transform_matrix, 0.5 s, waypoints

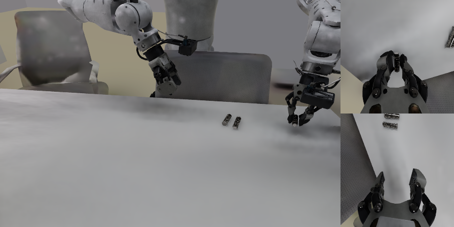R 370 -30 105, 16 54 -83, 96 -28 0, 72. L 432 349 46, 28 -14 -95, -42 -91 1, 15. Camera 992 -5 417, -83 -5 -55, -8 100 2
right matrix: 0.231 0.959 0.161 0.370 0.795 -0.282 0.537 -0.030 0.560 0.004 -0.828 0.105; gripper: 0.072
left matrix: 0.863 -0.422 0.278 0.432 -0.399 -0.906 -0.137 0.349 0.310 0.007 -0.951 0.046; gripper: 0.015

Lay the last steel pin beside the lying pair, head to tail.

right matrix: 0.231 0.959 0.162 0.371 0.795 -0.282 0.536 -0.030 0.560 0.005 -0.828 0.105
left matrix: 0.886 -0.417 0.202 0.425 -0.406 -0.909 -0.097 0.309 0.224 0.004 -0.975 0.052; gripper: 0.009
